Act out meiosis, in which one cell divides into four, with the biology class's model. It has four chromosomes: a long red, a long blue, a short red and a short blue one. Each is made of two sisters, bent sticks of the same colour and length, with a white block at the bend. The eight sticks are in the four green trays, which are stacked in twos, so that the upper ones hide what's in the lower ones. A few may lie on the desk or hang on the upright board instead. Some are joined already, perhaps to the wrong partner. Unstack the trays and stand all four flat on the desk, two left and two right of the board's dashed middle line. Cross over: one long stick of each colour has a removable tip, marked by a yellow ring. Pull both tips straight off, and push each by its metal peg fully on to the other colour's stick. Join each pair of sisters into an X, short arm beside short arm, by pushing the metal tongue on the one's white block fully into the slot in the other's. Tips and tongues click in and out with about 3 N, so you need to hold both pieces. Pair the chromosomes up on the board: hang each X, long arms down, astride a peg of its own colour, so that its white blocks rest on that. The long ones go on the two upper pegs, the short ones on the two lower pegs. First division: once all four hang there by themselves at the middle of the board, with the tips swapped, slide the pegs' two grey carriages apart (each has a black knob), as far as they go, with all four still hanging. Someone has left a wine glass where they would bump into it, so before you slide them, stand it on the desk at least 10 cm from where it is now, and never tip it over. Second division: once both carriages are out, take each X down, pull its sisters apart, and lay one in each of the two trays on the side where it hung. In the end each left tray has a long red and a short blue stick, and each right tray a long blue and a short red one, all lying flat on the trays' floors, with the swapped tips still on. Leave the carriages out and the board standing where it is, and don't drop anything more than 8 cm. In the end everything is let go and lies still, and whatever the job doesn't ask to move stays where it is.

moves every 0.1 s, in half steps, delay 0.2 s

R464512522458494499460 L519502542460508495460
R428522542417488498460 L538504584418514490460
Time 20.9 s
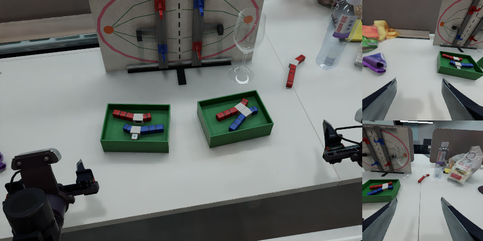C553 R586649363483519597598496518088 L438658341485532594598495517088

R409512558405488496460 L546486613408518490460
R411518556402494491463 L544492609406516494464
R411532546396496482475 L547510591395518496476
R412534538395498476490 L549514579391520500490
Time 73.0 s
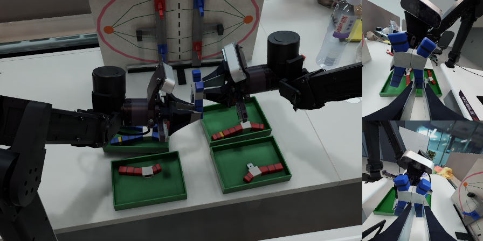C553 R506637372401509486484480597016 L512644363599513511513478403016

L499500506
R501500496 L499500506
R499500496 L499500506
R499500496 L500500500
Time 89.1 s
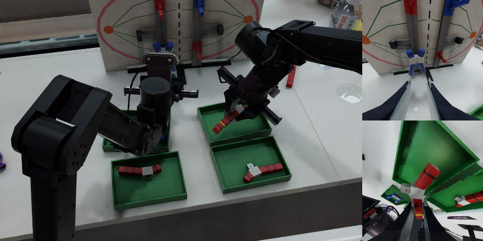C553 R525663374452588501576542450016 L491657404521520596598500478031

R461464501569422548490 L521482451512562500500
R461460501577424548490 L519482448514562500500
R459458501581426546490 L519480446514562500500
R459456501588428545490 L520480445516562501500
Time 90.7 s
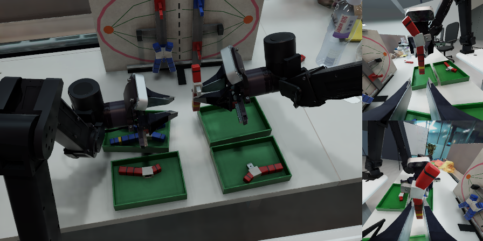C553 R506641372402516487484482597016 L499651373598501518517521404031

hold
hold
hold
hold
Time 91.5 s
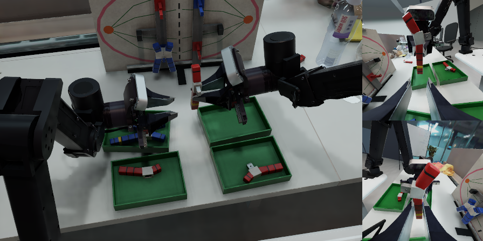C553 R506640372402514486483480596016 L499651373598501517517520404031

hold
L519504505500502498500
L537508508503504494500
L543508509
L537504508
L533500510
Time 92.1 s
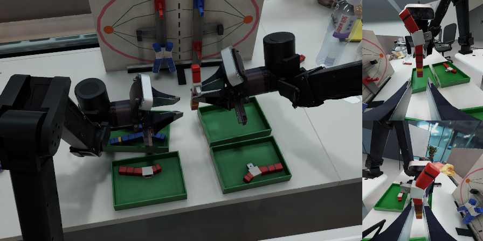C553 R506641372402514486483480597016 L505652373599499514514522403031

L533504510
L521506508
L507506505
L499506504498496502469
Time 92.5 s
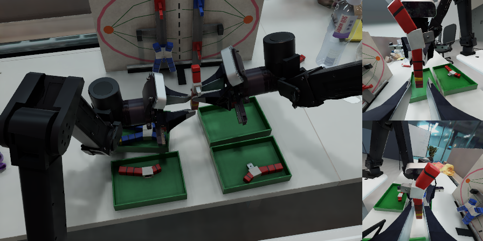C553 R506641372402514486483480597016 L510651374599499514514522404031

L499506504498496500469
L499504504498498500484
L499504504500498500486
L500504502500498500486
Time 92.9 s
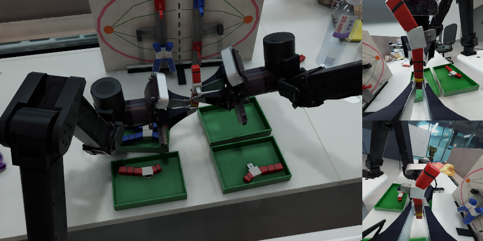C553 R506641372402514485483480596016 L510651375599499515515522404016

L500504502498498500486
L499504504
L500504502
L499512504
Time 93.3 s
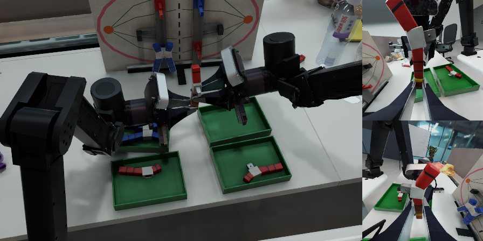C553 R506641372402514486483480597016 L510651375599499515515522404015

L499520506
L501528508
R500496500 L501524506
L499518504
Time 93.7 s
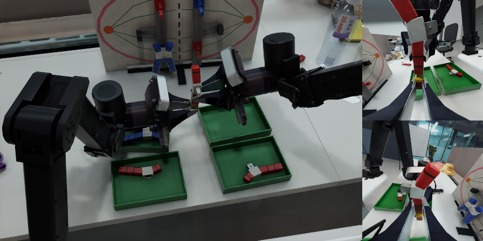C553 R506641372402514486483481597016 L510656376599499517516520403015

L499518504
L500508502
hold
L501494496
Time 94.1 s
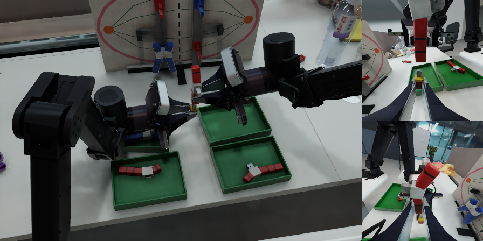C553 R506641372402514486483481597016 L510660377598499517517520404015

L503494496
L503496496
L501496496
L501498496
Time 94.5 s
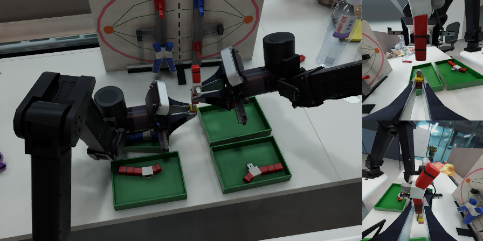C553 R506641372402514486483480597016 L510659377598499517517521404015

hold
hold
hold
R528526489495518471490 L454508482491472517490
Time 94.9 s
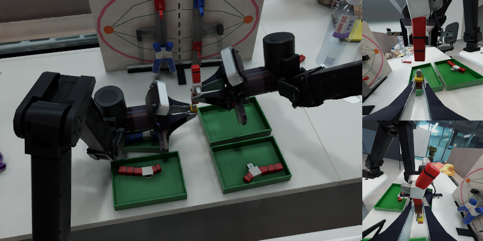C553 R506641372402514486483480597016 L510659377599499516516521404015

R559552478488534441490 L406518466482442535490
R578576471488536415490 L378526465478432557490
R583592467491530401490 L372538464473436573490
R587592464498516390490 L372548452463454587490
R592586463501504385490 L370556443453468595490
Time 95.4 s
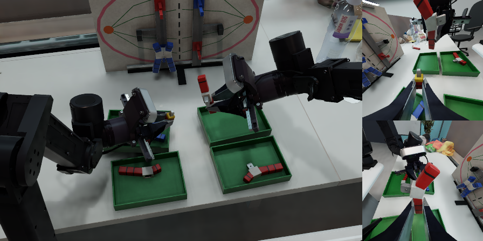C553 R517649368417555503496489599016 L490660370581530550546520413015

R598584460504488381490 L367556435444488602490
R602584459505476377490 L366550426435504605490
R591570465504470393490 L371544423429522597490
R578552473503470411490 L375538422424534588490
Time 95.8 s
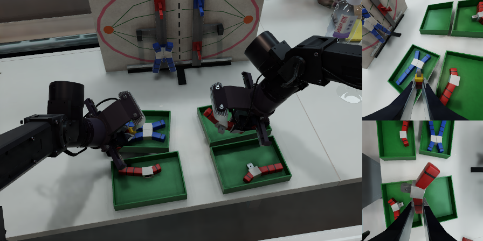C553 R531663362473596504484491598016 L466666363538582542543523413015

R551528484501482445490 L406526433437532562490
R530512491501490472490 L436514448454526541490
R517504497500496488490 L469506468475516518490
R513504498499498492490 L487502482487508506490
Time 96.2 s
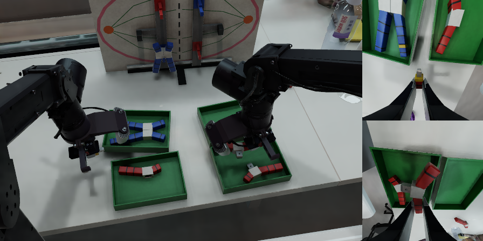C553 R540669359509599505469498595016 L448671353502600503521503402015

R511504496499498494490 L496500487494504501490
R511504496499498494490 L498502489
R511504496497500493490 L498502489
R509504495497500493490 L498502489
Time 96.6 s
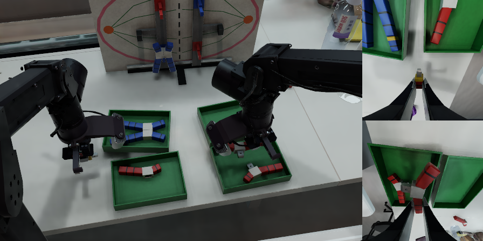C553 R540669359510599506468497595016 L447671352500600500518500402015

R507504497 L499502492
L499500494
hold
hold
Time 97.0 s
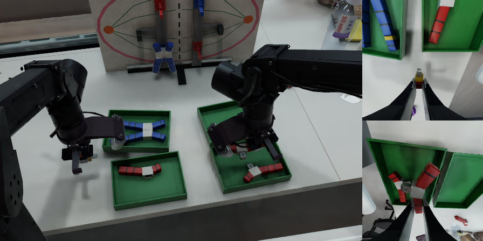C553 R541669358512599505468499595016 L447671351499600498517498401015

hold
hold
R498524500 L500524500
R496548499500498498490 L500548500
R496556499 L500554502
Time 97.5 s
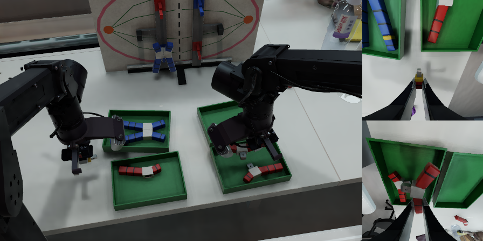C553 R541670358513599505468499595016 L447672350499600498517498401015

R493550503 L501546508
R495528505 L501526508
R495512503 L501510506
R498502502502500500514 L499502506502500500514
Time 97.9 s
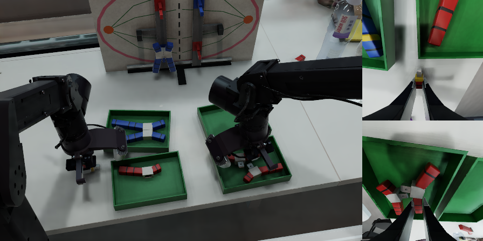C553 R541679358514599505467500594016 L447681350499600497517497401016

R498502502502500500508 L499502506502498500514
R498504502502500500505 L499502506502500500512
L500500502
hold
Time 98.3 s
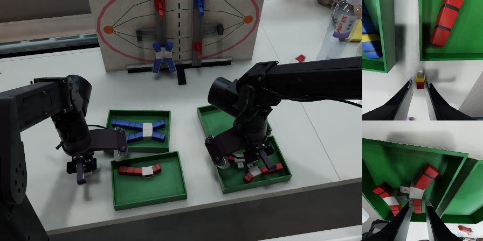C553 R541679358514599506467499594024 L446681351499600498517498401029

hold
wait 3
R505466497 L504466499
R507434493500502500500 L509434497500502502500
R539432472500512500505 L548434490501516508500
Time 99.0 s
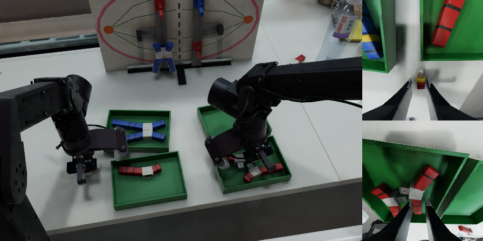C553 R541679358514599505467500594023 L446680351499600497517498401029

R569454451498520500505 L587456480500528514500
R569480451494520497500 L604476475497534516500
R548490466496516499500 L597482480501530518500
R521496481498508502500 L565490489502520513500
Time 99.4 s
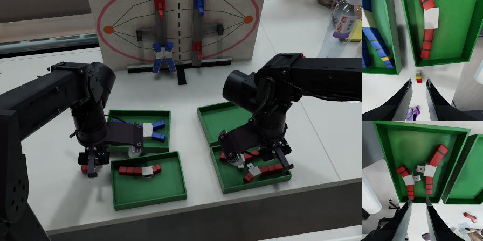C553 R551669352515599504476500597027 L460670349491600498500498400029

R508496491 L534496494501510508500
L506496499
hold
R498496498
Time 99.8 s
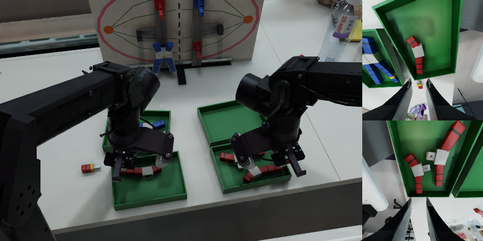C553 R554669350516599503478500598027 L469669347485599501489499401029

R498498498
hold
hold
hold
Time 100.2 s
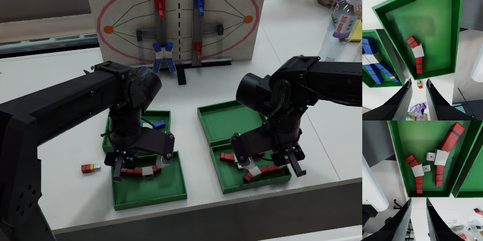C553 R553669349515599503479500598027 L469669347485599501490499401029

L498522500500498500500
L496546499
L498552502
L499542506
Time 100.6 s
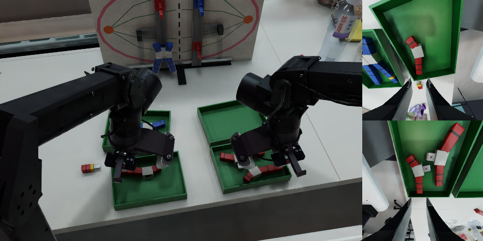C553 R553669349515599503479500598027 L469673346485599500490498401029

L501530506
L500522502
L500512502
L500506502
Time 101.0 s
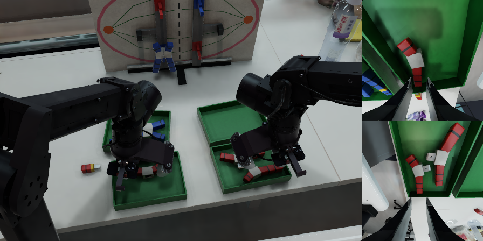C553 R553669349515599503479500598027 L468679347485599500491499400029

hold
hold
hold
R500518500 L500502500500498500471
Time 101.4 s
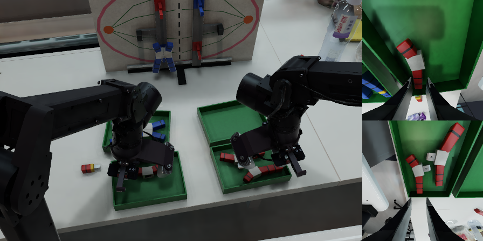C553 R553669349515599503479500598027 L469680347485599500491499400029

R500538502 L500502500500500500471
R497544504 L500500500500500500485
R495540505 L500500500500500500485
R495534505 L502466502503498496485
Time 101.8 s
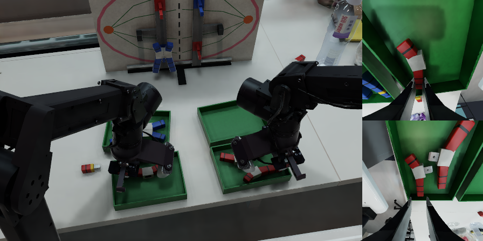C553 R554675349515599502479501598028 L469680347485599500491499400016

R495534503 L506432503503496492490
R497522504 L535418520515480460490
R497510504 L561428533524466429490
R497504504502498500472 L587436549531464402490
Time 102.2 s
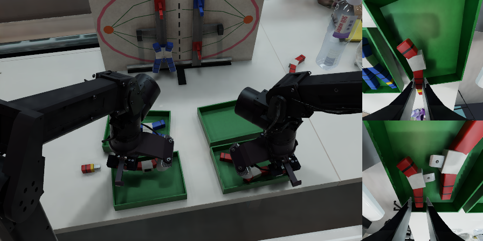C553 R554679349515599502479501598028 L470671349493600504495504400016

R498504502500498498472 L599436560535470390490
R498504502500498498485 L607432565534484386490
R500504502500498500485 L608424567533496388490
R498468502501500504485 L606418567532514394490
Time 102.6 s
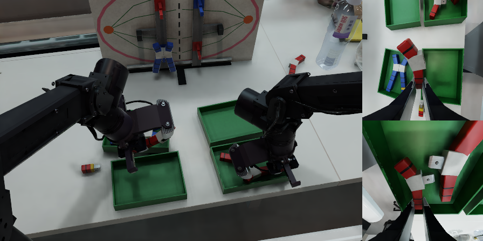C553 R554679349515599502479501598015 L486662358549583527525516404016

R494434501501504508490 L603414564533526400490
R469418503495524542490 L589420552532534418490
R451428504490542571490 L574424541529536436490
R430436504484548597490 L547442522521528461490
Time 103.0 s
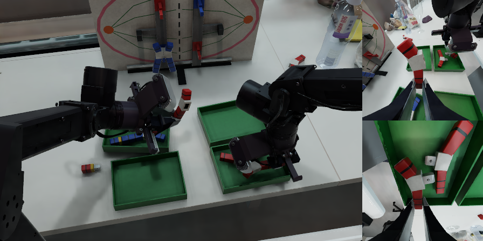C553 R551671350505600502484499599015 L504652370589535530526516405016

R415438508481546610490 L525458508516518480490
R407434510479532614490 L510474500508510491490
R405426512480520614490 L507484497505506495490
R407420512481502608490 L505488497505504497490
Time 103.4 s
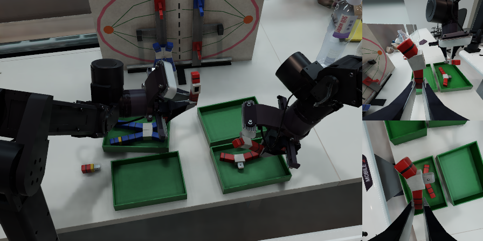C553 R540661351445584499513510599016 L509646374596517522518519404016

R409414513484488605490 L505488497505504497490
R413418510491476590490 L505490497
R420424505495468574490 L505490497
R425440499502476549490 L505492497
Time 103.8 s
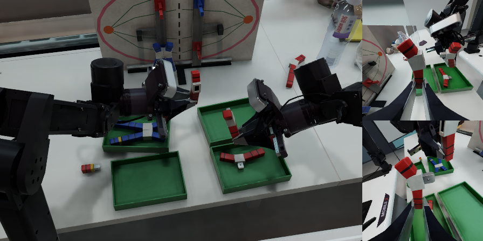C553 R523651354407536490500527596016 L510645374596516521518520404016

R431460490504486527490 L502494498
R452474496502494513490 L500496500
R470484511
R484486520
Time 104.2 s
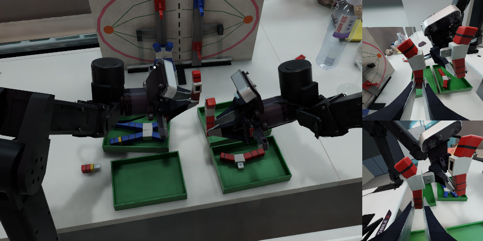C553 R510644353403515479483526595015 L510644373597515520517521404016

R491488519
R496490513
R499492506
R500492502
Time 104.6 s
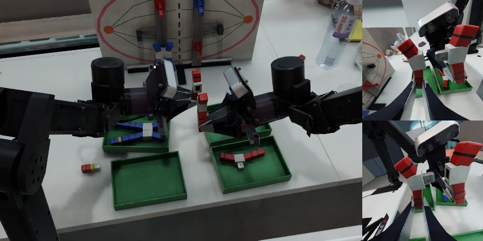C553 R509644355403515480484526595016 L510644373597515520517521404016

R498490502
R498490502
R500492502
R500492500
R500494500
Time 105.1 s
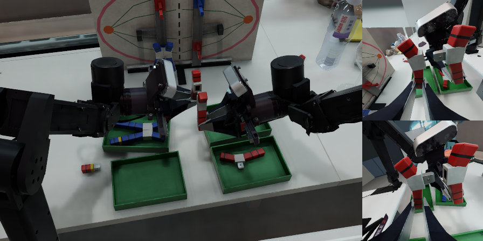C553 R509644356403515480484526595016 L510644373597515520517521404016

R498494500
R500496500
hold
hold
hold
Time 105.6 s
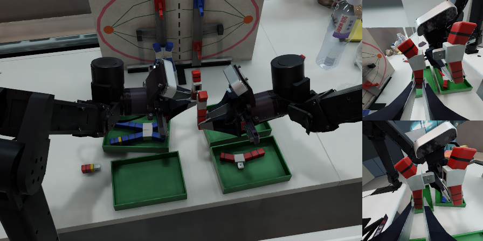C553 R509643356403514480484525595016 L510644373597515520517521404016

R497504504500504502490
R492508509500506502490
R494510509498506500490
R497508508
R497506504
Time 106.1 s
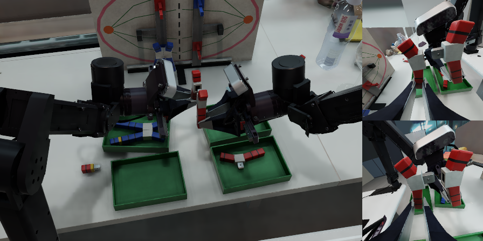C553 R508643357403513481485525596016 L510644373597515520517521404016

R499508504
R499508504
R499506504
R500504502
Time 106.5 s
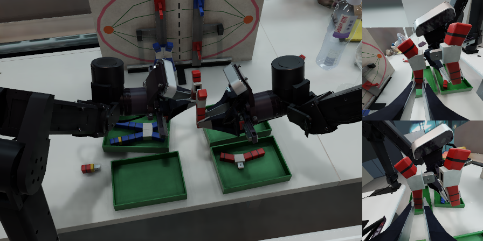C553 R508644357403513482485525596016 L510644373597515520517521404016

hold
hold
hold
R500504498500496498490
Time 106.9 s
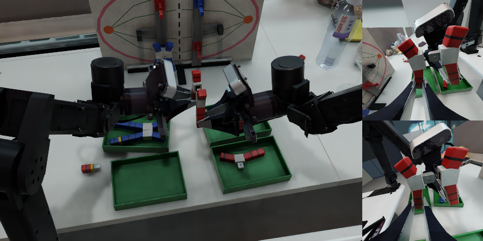C553 R508644357402513482486525596016 L510644373597515520517521404016

R501504496502492498490
R501500496502492498490
R501498496
hold
R500496498
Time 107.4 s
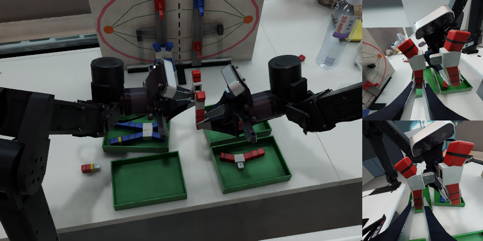C553 R508645357403515480484525595016 L510644373597515520517521404016

R500496498
hold
hold
hold
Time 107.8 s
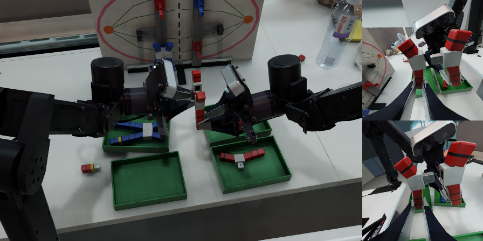C553 R508645356403515479483525595016 L510644373597515520517521404016

hold
R499498506500502502490
R498500512
R498500514499502504490
R497498516
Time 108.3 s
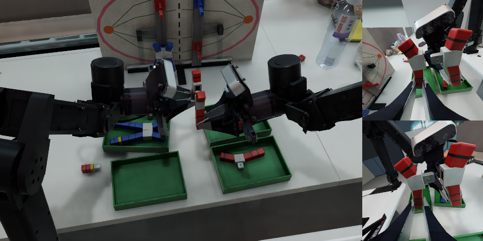C553 R508645357403514479483525595016 L510644373597515520517521404016

R497496516
R498498514
R497500516
R497502518
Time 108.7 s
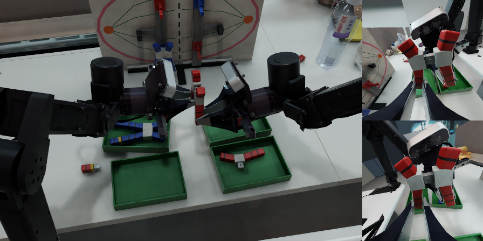C553 R508644360403513479483524595016 L510644374597515520517521404016

R498502514
R497502518
R496502522
R496502522 L503500496
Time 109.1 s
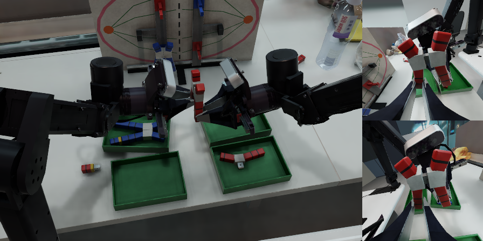C553 R507644362403512478481525595016 L510644374597515521518521404016

R498502514
R498502512
R498502512502506498490 L503500496
R498502510502506498490 L503500496
